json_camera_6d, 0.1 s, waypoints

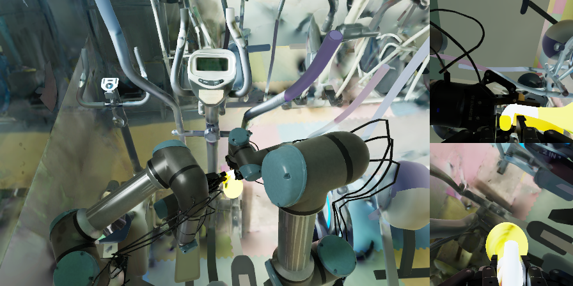R 94 148 1198, 2 56 83, 51 71 -49, 33. L 39 148 1144, 87 -42 27, 7 65 76, 29. Camera 2043, -1 -56 -83
{"right": {"position": [0.094, 0.148, 1.198], "rotation": [0.863, -0.427, 0.271, 0.505, 0.708, -0.493], "gripper": 0.033}, "left": {"position": [0.039, 0.148, 1.144], "rotation": [0.495, 0.637, -0.591, 0.074, 0.646, 0.759], "gripper": 0.029}}

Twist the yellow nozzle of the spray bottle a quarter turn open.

{"right": {"position": [0.094, 0.148, 1.198], "rotation": [0.862, -0.428, 0.273, 0.507, 0.708, -0.491], "gripper": 0.000}, "left": {"position": [0.027, 0.157, 1.143], "rotation": [0.506, 0.676, -0.536, 0.041, 0.602, 0.798], "gripper": 0.022}}
